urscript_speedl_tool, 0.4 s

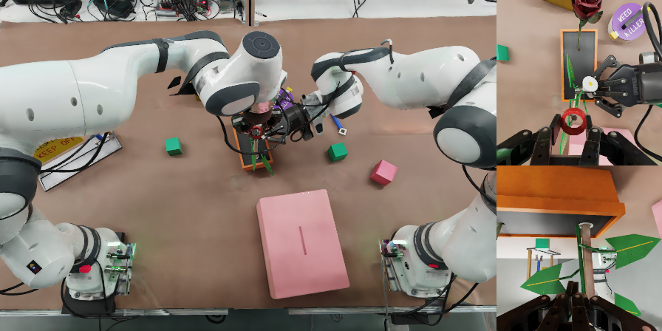R 25 879 414, -88 31 -37, 38 0 -92, 0. L 21 778 385, -1 100 0, 97 1 23, 36. Camera 1045, 0 94 34, 100 0 0

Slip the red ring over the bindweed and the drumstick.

speedl(in_tool([0.000, 0.000, 0.000, 0.00, 0.00, 0.00]), a=5) # right
rq_move(255) # right
speedl(in_tool([0.000, 0.000, 0.002, 0.00, 0.00, 0.00]), a=5) # left
rq_move(254) # left
